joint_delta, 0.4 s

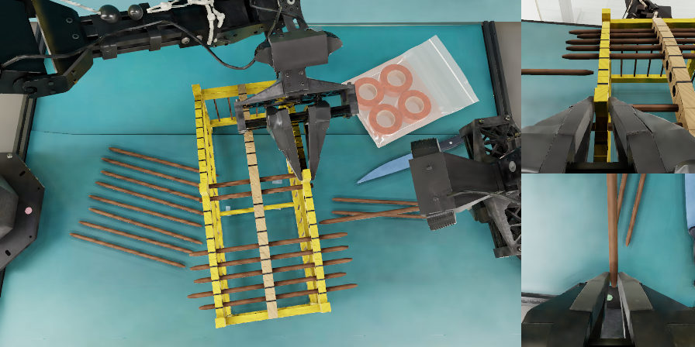R joints 5 -27 41 -1 76 -4, -10 -259 176, 3 0 -100, 99 14 3, 5. L joints 25 41 -22 -68 99 114, 23 -48 190, -94 -15 -31, -15 99 -2, 9. Camera -135 6 694, 29 1 -96, 0 -100 -1

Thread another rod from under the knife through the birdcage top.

R503520477500493501495 L499506504513491506491
